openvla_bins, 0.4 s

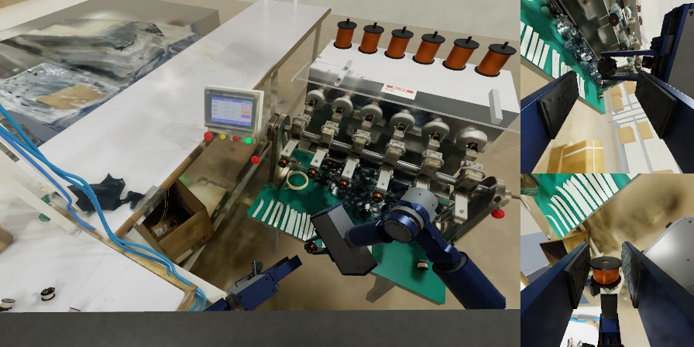R 152 201 693, -28 35 89, 48 86 -19, 29. L 81 237 659, 83 -38 42, 29 -36 -89, 56. Base. Camera 849, -2 -65 -76

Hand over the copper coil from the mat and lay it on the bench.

123 130 125 127 126 127 51 128 128 128 128 128 128 165 128 128 128
